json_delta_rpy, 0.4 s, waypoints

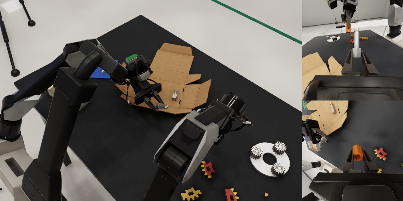R 408 -218 141, 24 47 -85, 16 -88 -44, 25. L 401 -32 114, -16 -99 -1, -98 16 -9, 22. Camera -106 -516 964, 45 47 -76, 72 -69 0

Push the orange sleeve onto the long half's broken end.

{"right": {"position": {"x": -19.4, "y": 61.8, "z": 38.7}, "rotation": {"roll": 7.5, "pitch": -7.8, "yaw": 6.6}, "grip": 0.00}, "left": {"position": {"x": -0.1, "y": -0.1, "z": -0.1}, "rotation": {"roll": 0.0, "pitch": -0.1, "yaw": 0.0}, "grip": 0.00}}
